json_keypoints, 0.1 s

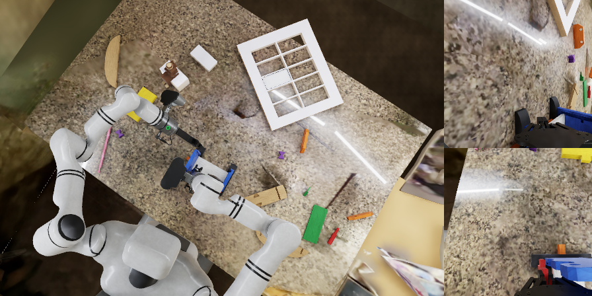R 263 47 68, 0 25 -97, 100 1 1, 8. L 368 70 53, -4 -71 -70, 1 -70 71, 3. Camera 292 -54 1163, 10 5 -99, 48 -88 1
{"right": {"points": [262.8, 16.9, 184.4, 249.4, 47.3, 68.3, 277.3, 47.5, 68.5]}, "left": {"points": [372.4, 155.5, 137.2, 367.9, 62.1, 61.0, 367.7, 78.0, 45.0]}}

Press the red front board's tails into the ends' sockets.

{"right": {"points": [268.3, 16.7, 185.1, 258.9, 47.2, 69.0, 278.9, 47.4, 69.1]}, "left": {"points": [369.1, 154.5, 136.2, 364.7, 61.4, 59.9, 364.5, 76.8, 44.3]}}
